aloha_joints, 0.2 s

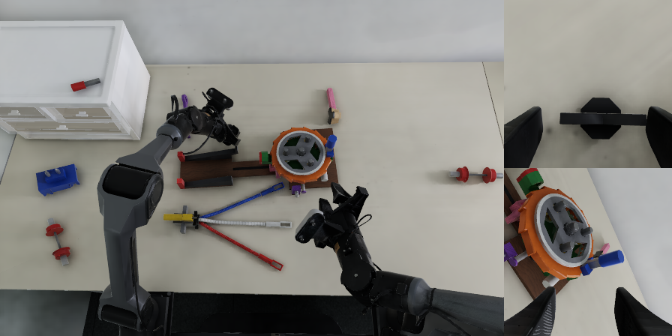R joints 72 68 -26 -83 52 60, 240 -127 202, 87 15 -48, 49 -45 75, 41. L joints -14 128 -87 -28 28 47, 495 130 37, 39 -31 -87, -61 -79 1, 73. Camera -11 4 989, 37 5 -93, 2 -100 -4
[-0.238, 2.239, -1.517, -0.489, 0.491, 0.824, 0.74, 1.253, 1.189, -0.448, -1.443, 0.906, 1.042, 0.42]

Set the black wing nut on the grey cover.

[-0.246, 2.254, -1.535, -0.489, 0.495, 0.830, 0.74, 1.253, 1.189, -0.448, -1.443, 0.906, 1.042, 0.43]
